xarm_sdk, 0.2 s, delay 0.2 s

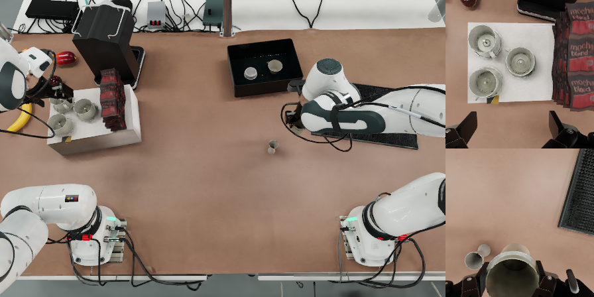R 354 -269 166, 0 2 -100, 9 -100 -2, 61. L 348 588 345, 17 3 -98, 16 -99 0, 89. Camera -191 18 1187, 40 1 -92, 0 -100 -1
right.set_servo_cartesian([354.1, -269.5, 166.4, -179.0, -0.3, 5.3])
right.set_gripper_position(583)
left.set_servo_cartesian([347.7, 588.1, 344.8, 179.9, -10.0, 9.1])
left.set_gripper_position(849)

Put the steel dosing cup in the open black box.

right.set_servo_cartesian([434.9, -247.4, 168.9, -180.2, 0.2, 6.5])
right.set_gripper_position(205)
left.set_servo_cartesian([347.7, 588.0, 344.6, 179.9, -10.0, 9.1])
left.set_gripper_position(850)
